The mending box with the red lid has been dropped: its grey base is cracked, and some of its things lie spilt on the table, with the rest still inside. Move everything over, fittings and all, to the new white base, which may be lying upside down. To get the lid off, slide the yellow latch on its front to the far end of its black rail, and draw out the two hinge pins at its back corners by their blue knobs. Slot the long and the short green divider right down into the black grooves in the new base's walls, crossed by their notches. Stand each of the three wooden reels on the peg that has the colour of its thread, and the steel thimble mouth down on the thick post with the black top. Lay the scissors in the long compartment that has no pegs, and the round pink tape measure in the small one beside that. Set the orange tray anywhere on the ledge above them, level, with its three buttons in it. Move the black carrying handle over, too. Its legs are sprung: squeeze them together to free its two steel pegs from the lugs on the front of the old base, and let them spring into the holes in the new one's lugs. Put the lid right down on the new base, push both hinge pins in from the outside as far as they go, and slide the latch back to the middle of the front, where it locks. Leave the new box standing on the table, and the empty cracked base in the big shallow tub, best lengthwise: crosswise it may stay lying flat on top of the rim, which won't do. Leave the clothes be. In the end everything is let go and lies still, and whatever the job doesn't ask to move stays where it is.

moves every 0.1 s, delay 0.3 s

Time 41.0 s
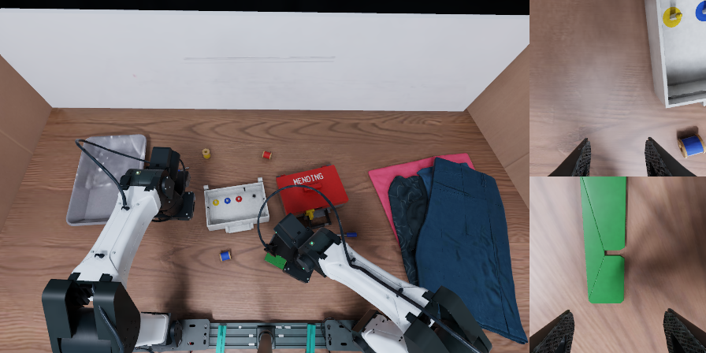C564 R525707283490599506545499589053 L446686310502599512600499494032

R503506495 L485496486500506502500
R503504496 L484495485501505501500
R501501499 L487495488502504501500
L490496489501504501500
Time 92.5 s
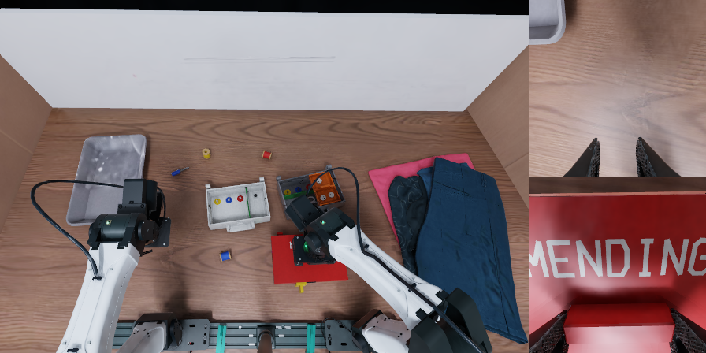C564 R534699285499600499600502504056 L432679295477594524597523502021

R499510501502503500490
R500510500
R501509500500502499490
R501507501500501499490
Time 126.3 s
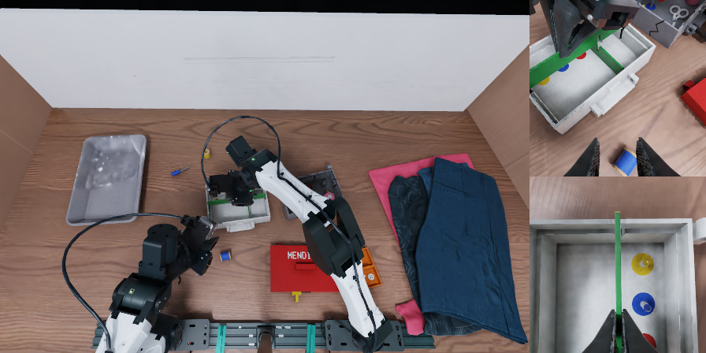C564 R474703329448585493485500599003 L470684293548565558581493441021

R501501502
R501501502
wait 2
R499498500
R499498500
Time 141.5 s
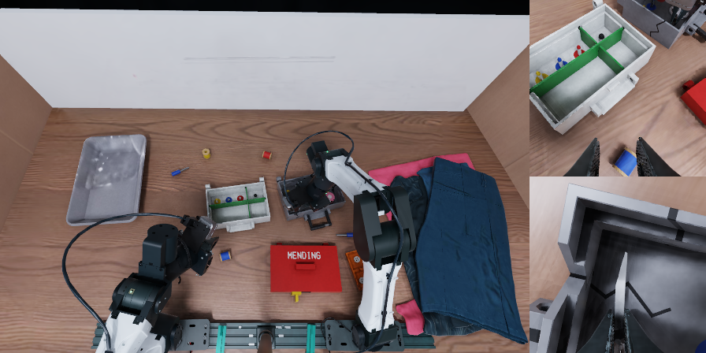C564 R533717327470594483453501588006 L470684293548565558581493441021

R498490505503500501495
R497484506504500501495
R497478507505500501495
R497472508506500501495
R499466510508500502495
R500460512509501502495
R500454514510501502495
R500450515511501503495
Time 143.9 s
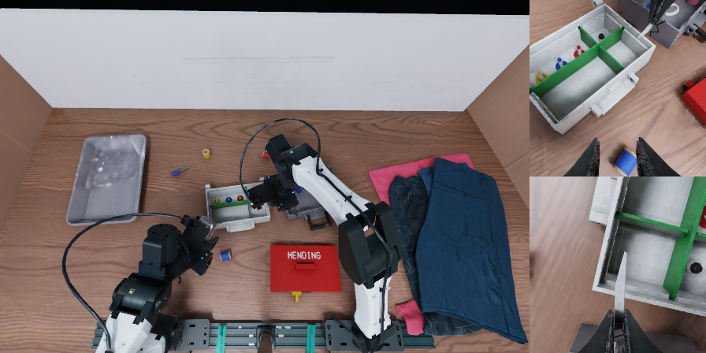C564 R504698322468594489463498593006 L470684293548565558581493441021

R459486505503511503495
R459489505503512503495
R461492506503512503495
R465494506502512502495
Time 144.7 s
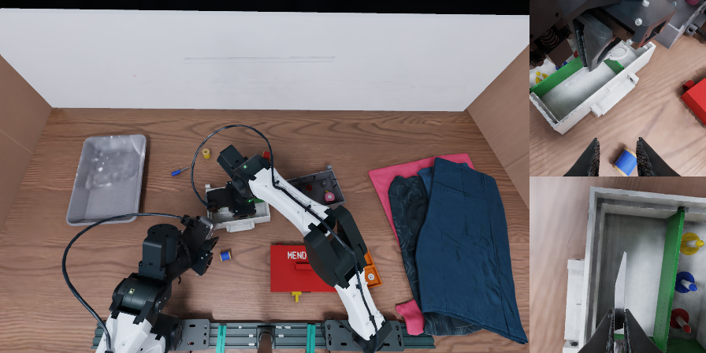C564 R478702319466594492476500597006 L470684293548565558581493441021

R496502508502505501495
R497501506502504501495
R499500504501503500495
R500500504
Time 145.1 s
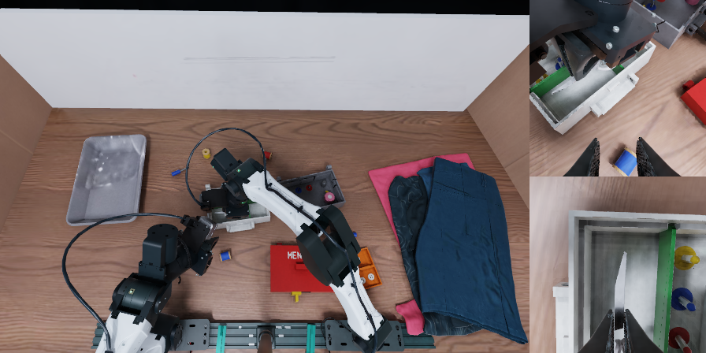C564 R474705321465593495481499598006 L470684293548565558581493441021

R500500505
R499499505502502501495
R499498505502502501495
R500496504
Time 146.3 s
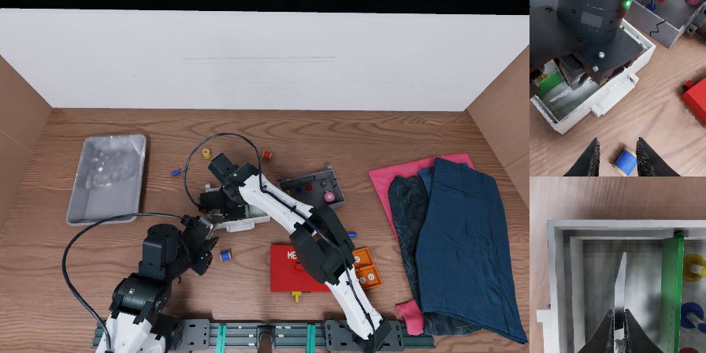C564 R473710321465594495484499599005 L470684293548565558581493441021

R499492502
R499492501
R499492501
R499493501
R499495501
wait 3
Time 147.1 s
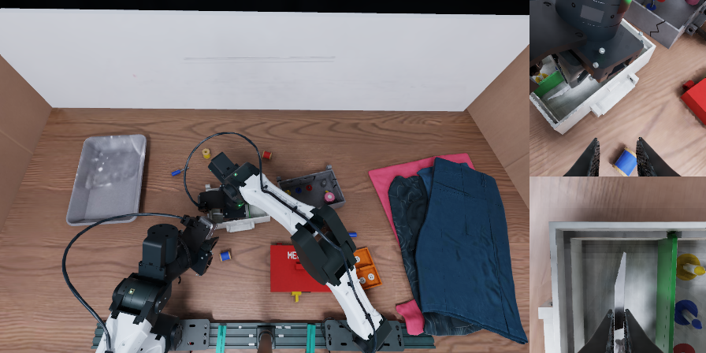C564 R473708321464593496484498599005 L470684293548565558581493441021

R501500500
R502500499
R503505499499500499495
R503510499498500498495
R502509499
R502513499
R502516499498500498495
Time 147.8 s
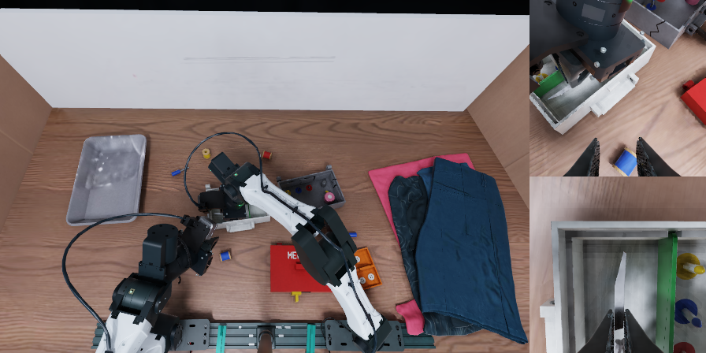C564 R473709321465593496484498599005 L470684293548565558581493441021

R502518499497500497495
R503521498496500497495
R503524499496500496495
R503527498496500496495
R503527499496500496495
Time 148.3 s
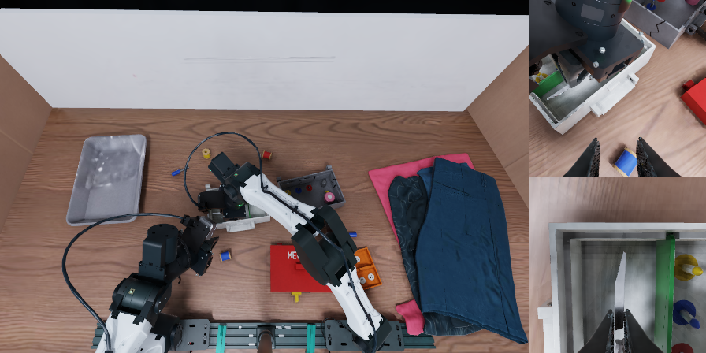C564 R473709321464593497484498599005 L470684293548565558581493441021

R503525499496500496495
R503522499497500497495
R502521499497500497495
R502520499497500497495
R503520499497500497495
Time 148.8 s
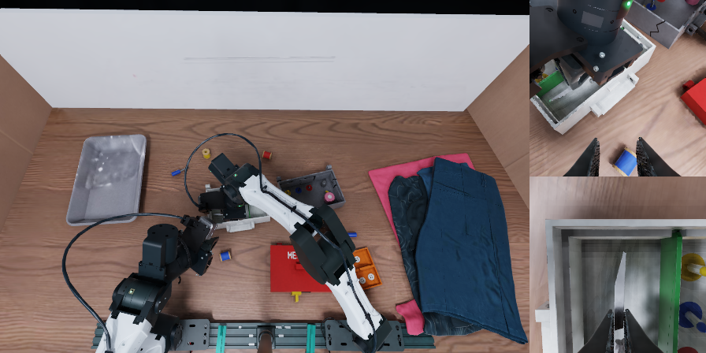C564 R473710321465594496484499599005 L470684293548565558581493441021

R502517499497500497495
R501509500
R500502502
R499497502
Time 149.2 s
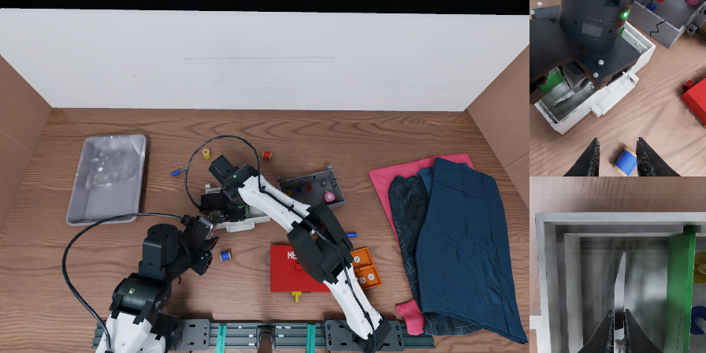C564 R473715320467594493484502599005 L470684293548565558581493441021

R500497502
hold
hold
hold
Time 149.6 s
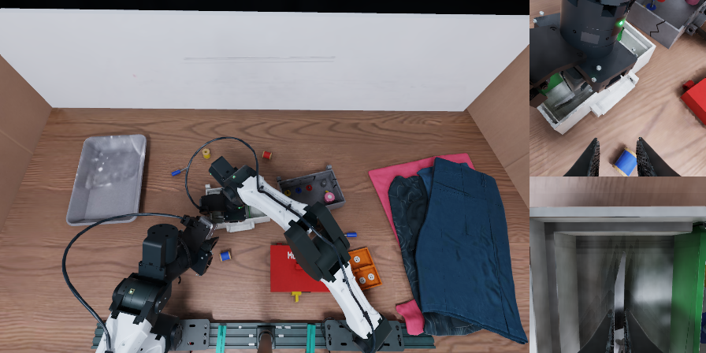C564 R473716321467594493484502599005 L470684293548565558581493441021

hold
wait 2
R500500499500500500516
R500500499500500500516
R500500499500500500512
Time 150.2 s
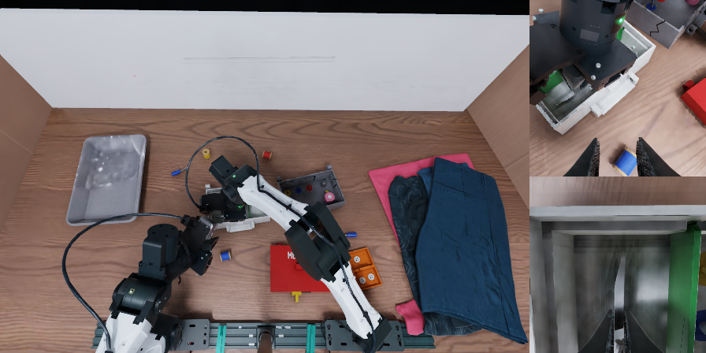C564 R473715321467594493485502599005 L470684293548565558581493441021

hold
hold
hold
R500492501501500501500
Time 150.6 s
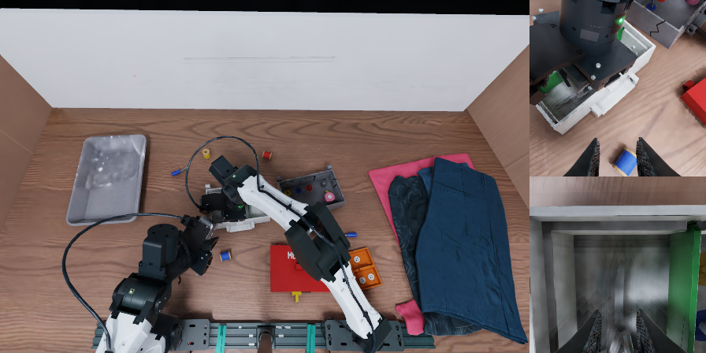C564 R473715321467594493485502599020 L470684293548565558581493441021

R500484502503500503500
R500476503504500504500
R501469502504500504500
R501462503505500505500
R502458503506500505500
R512459502503504503500
R522462501501509500500
R530469503500515499500
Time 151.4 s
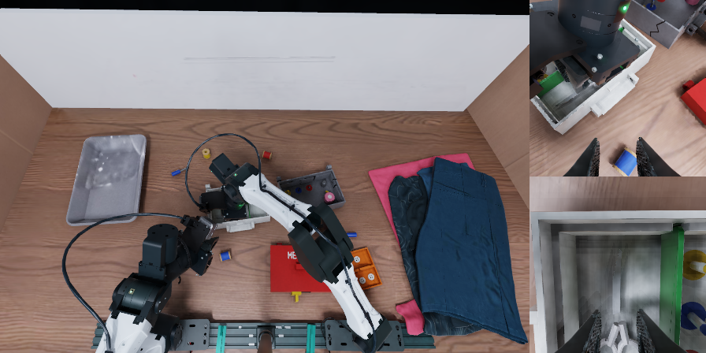C564 R473711321466594495485499599020 L470684293548565558581493441021

R532476506500520498500
R536481506499524498500
R539484507499526498500
R542485509499526498500
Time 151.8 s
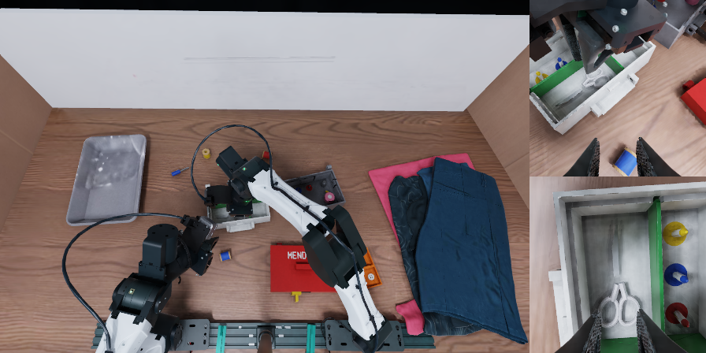C564 R480703322466594498493500600020 L470684293548565558581493441021

R543484511501525499500
R531486509502519500500
R531486508502519499521
R534487508501520499521
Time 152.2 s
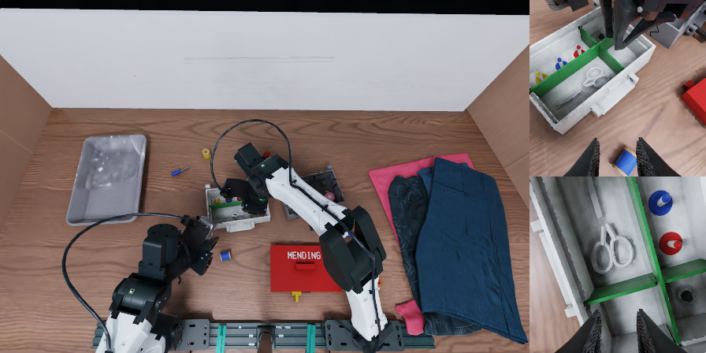C564 R493701324471596502518504598020 L470684293548565558581493441021

R529488506501517499510
R533487508502518499500
R536488507501519499500
R530489505501516499500
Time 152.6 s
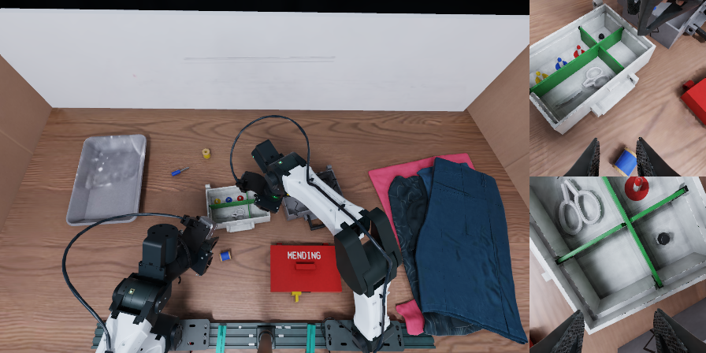C564 R506700327475597506539504592041 L470684293548565558581493441021

R534488507502518499500
R537489505501519498500
R530489503501516499500
R534489505501518498500
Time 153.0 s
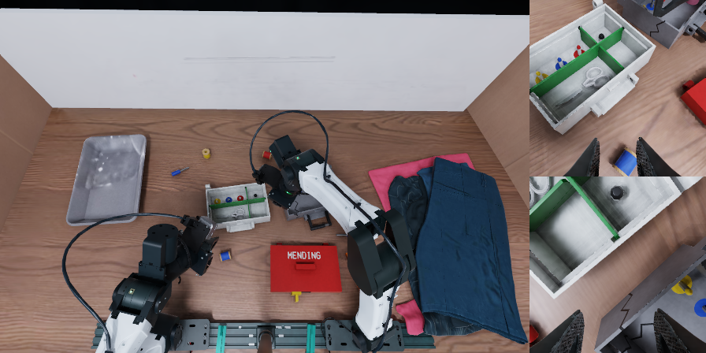C564 R516700330479597509554504584041 L470684293548565558581493441021

R537490504500519498500
R531490503501517498500
R535490504501518497500
R537490503500519497500
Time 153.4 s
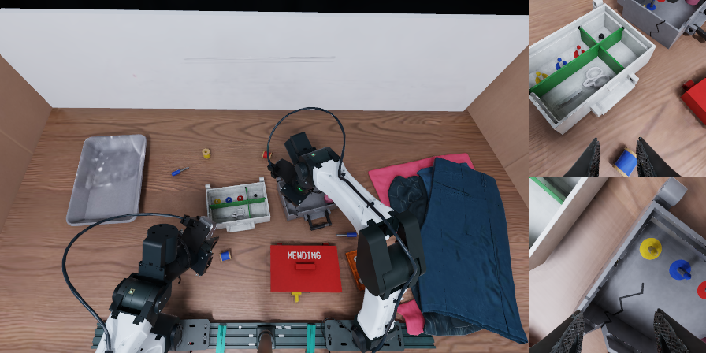C564 R526699333482598511568504573041 L470684293548565558581493441021

R531490502501516498500
R533490504501518498500
R535490503501520497500
R526490502502516498500
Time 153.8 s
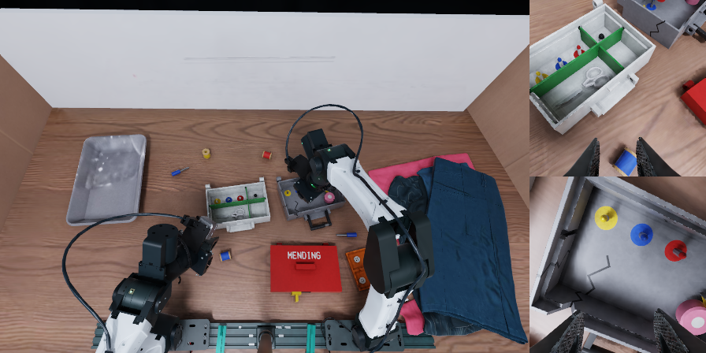C564 R536699334487598511579503561041 L470684293548565558581493441021

R526491504502518497500
R524493503501519497500
R519492502501516497500
R516498504501513497500
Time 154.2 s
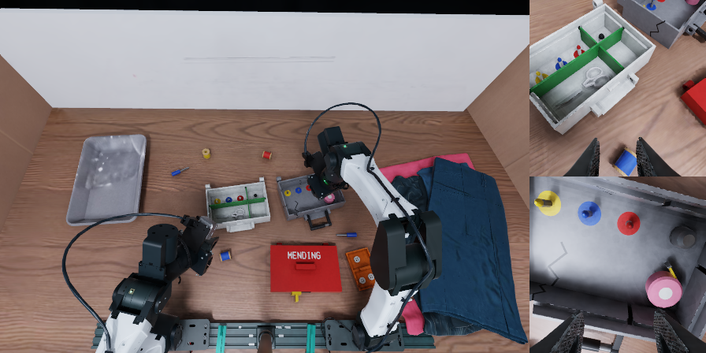C564 R546699336491599512589502546041 L470684293548565558581493441021

R512503505501509498500
R510506504501508498500
R510509504500507498500
R508512503500506498500
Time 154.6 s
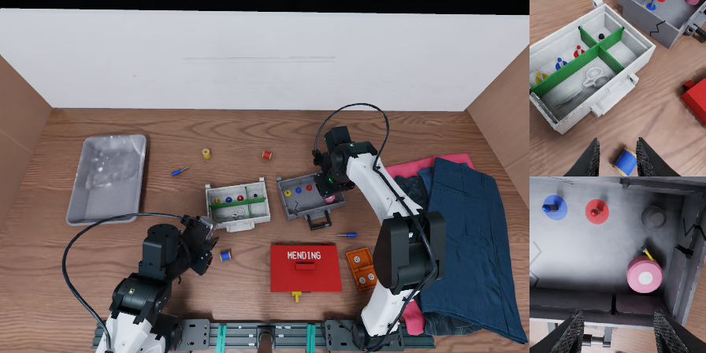C564 R552699336495599511594501534041 L470684293548565558581493441021

R508513502499505498500
R508513500499504499500
R508514499498504499500
R508513499498504498500
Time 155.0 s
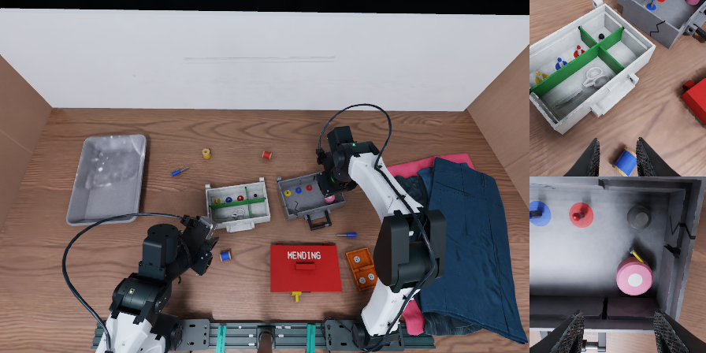C564 R554700337497599511596500529041 L470684293548565558581493441021

R505511499498503499500
R504508499499503499500
R503506499
R503505500
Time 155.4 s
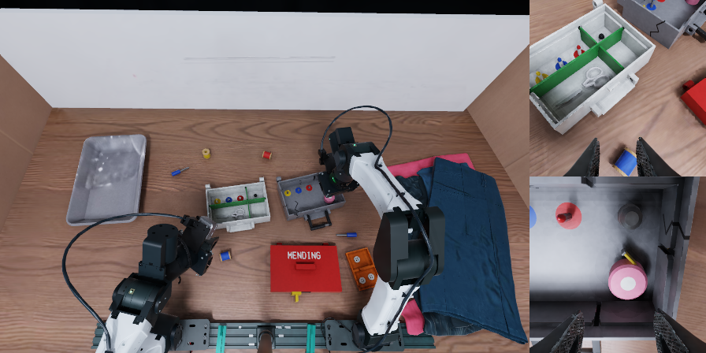C564 R556703337498599510597500526041 L470684293548565558581493441021

R503505499
R502505500
R502505498
R502504499
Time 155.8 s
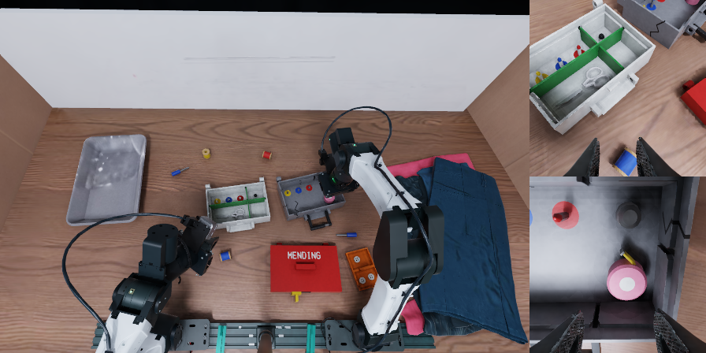C564 R556703338498599510597500525041 L470684293548565558581493441021

R502502499
hold
hold
hold
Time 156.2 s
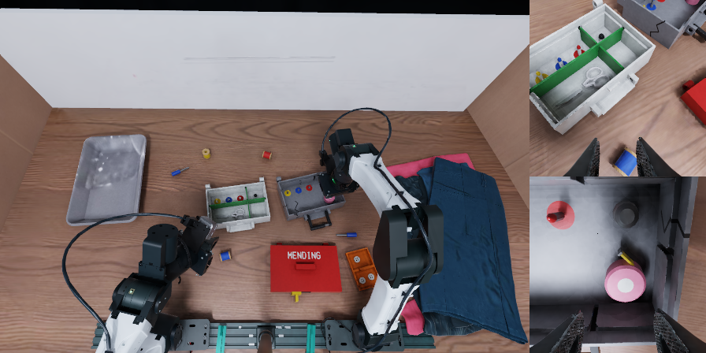C564 R557704337498600509597499524041 L470684293548565558581493441021

hold
R500504500
R501506501499499500500
R502508500
R503509500498499499500
R502508501
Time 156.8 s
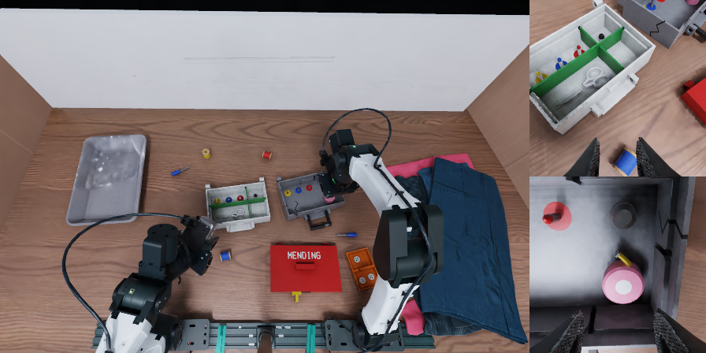C564 R557705337499600510597499524041 L470684293548565558581493441021

R502508501498499500500
R502506501
R501503501
hold
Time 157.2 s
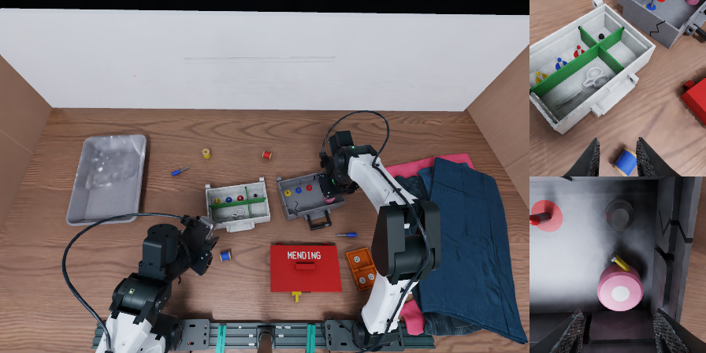C564 R558708337499600508597499523041 L470684293548565558581493441021

R498497502
R498497502
R499497502
R499497502
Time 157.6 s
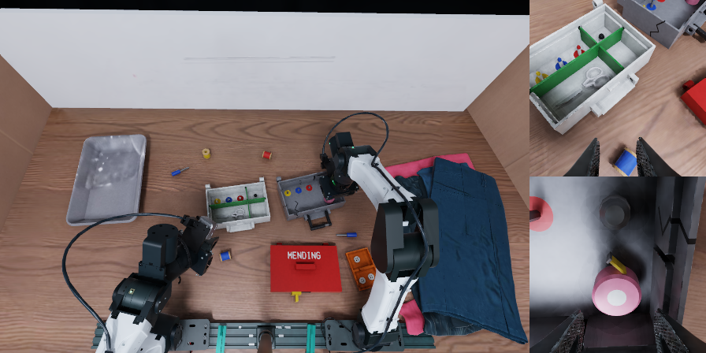C564 R558710337499600506597499522041 L470684293548565558581493441021

R499497502
R498497502
R499498502
R499498501
hold
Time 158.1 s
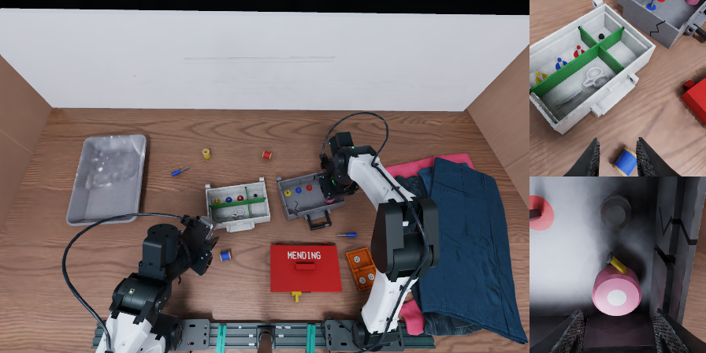C564 R558710337499600506597499524041 L470684293548565558581493441021

hold
R498500500
R496500500500499500500
R497500499
R498500499
R499504499
R499506499
R499510499498500500500
R499514498497500500500
R498513499
R498511500
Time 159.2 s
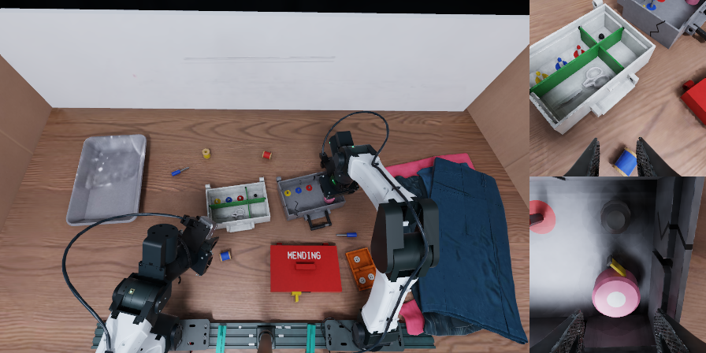C564 R558710338499600507597499524041 L470684293548565558581493441021

R498509501499500500500
R498511501
R498513500
R498512501499500500500
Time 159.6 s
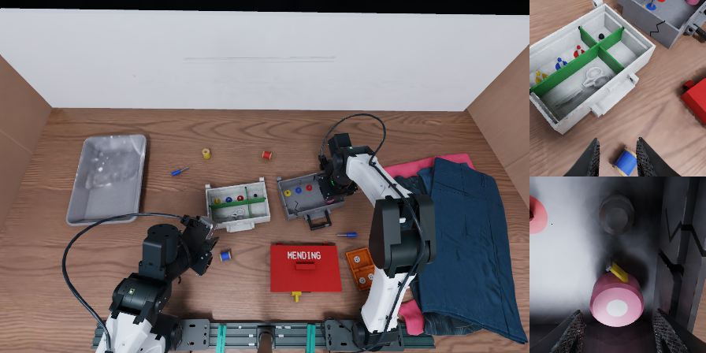C564 R558713337500600504597499524041 L470684293548565558581493441021

R499510500
R499508500
R499506500
R500505500
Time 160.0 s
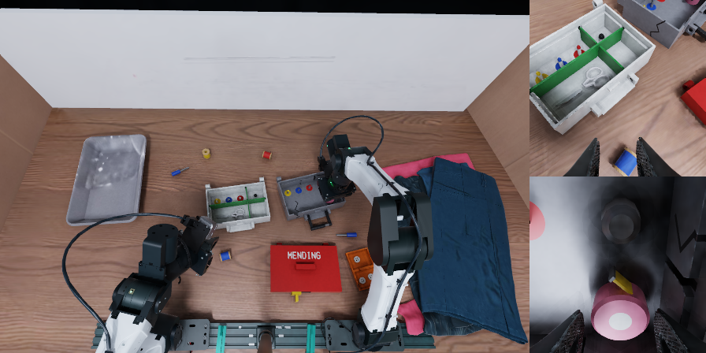C564 R558715337499600503597501524041 L470684293548565558581493441021

R500505500
R500505500
R500504499
R501504498
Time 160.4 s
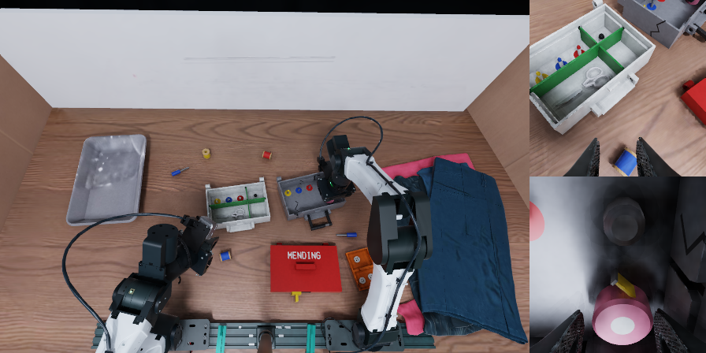C564 R558716337498600503597501524041 L470684293548565558581493441021

R501503498
R501502498
R501502497
R501502497
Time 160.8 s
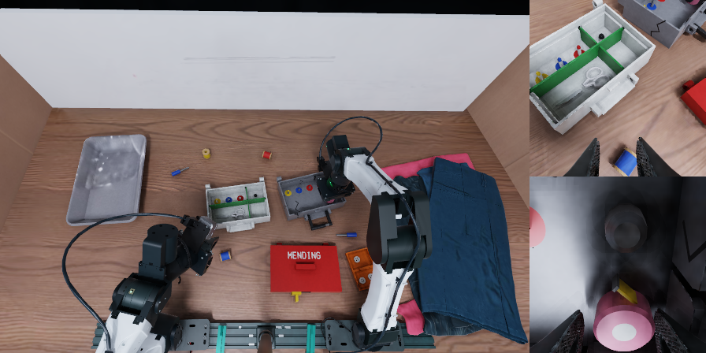C564 R558716338498600503597501524041 L470684293548565558581493441021

R501502498
R501502498
R501501498
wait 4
R500499500500500500485
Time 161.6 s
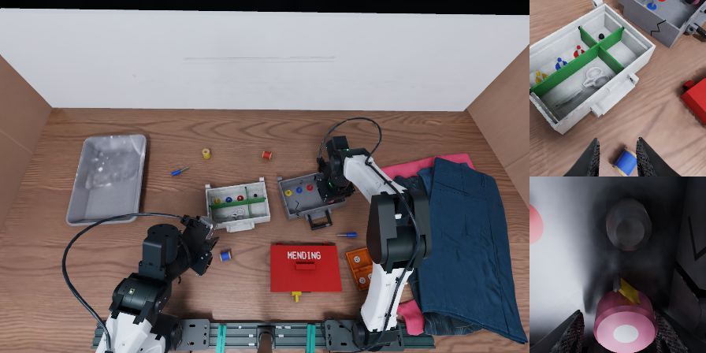C564 R558717337499600502597500524041 L470684293548565558581493441021

R500499500500500500485
R499499500500500500493
R498499500500500501494
R498499500500500501494
R498499500500500501494
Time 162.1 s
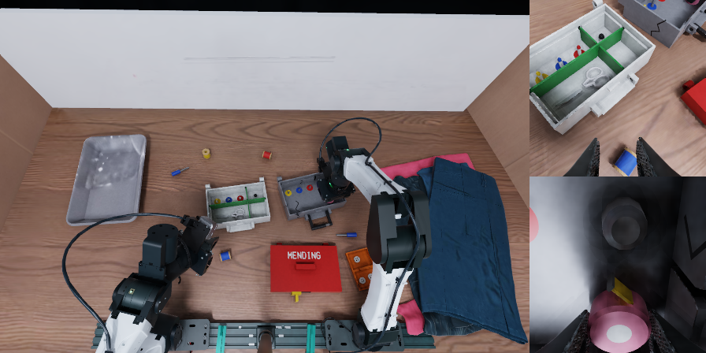C564 R558717337500600502597499524033 L470684293548565558581493441021

R498493503502500501504
R498487506504500501500
R498481507505500501500
R498475508506500502500
R497469509507500502500
R497464510508500502500
R497460512510500502500
R497458514510500502500
R497458513510500502500
R497459513510500502500
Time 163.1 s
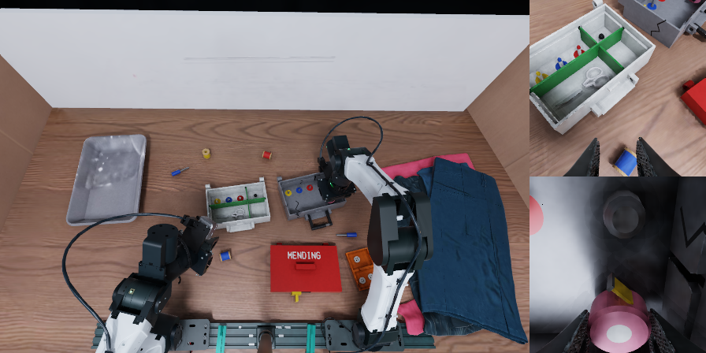C564 R558715337500600503597499524033 L470684293548565558581493441021

R497459512510500502500
R497459512510500502500
R492455504506500502500
R487451495502501501500
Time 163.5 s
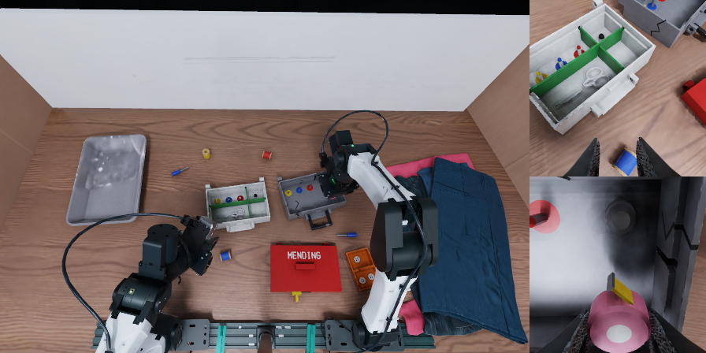C564 R558708338500600506597499524033 L470684293548565558581493441021

R473455496504501502500
R462461500507502503500
R461467501507503503500
R460472499506505503500
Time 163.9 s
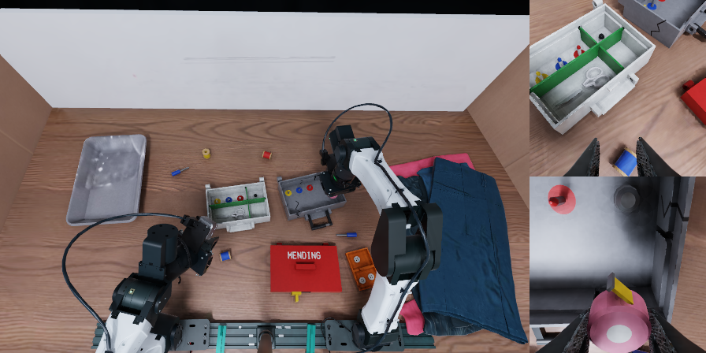C564 R556701335500600503597499525033 L470684293548565558581493441021

R458475499506506503500
R456478497506506503500
R468481499506505503500
R469483499505505503500
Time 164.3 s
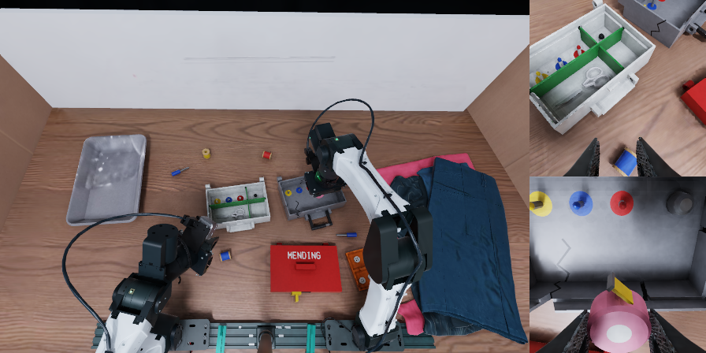C564 R544696333500600504597499525033 L470684293548565558581493441021

R466484498504505503500
R458484498504505503500
R467488498503504502500
R468493498502505502500
